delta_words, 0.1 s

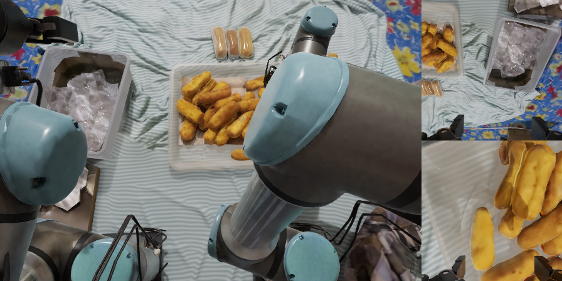R 250 818 453, 0 100 -3, -95 1 31, 87. L -272 418 330, -3 86 50, -100 0 -6, 88. Camera 908, 2 94 34, 100 -2 0

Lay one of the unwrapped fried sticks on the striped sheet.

R down 20 near 1 tipaway 0
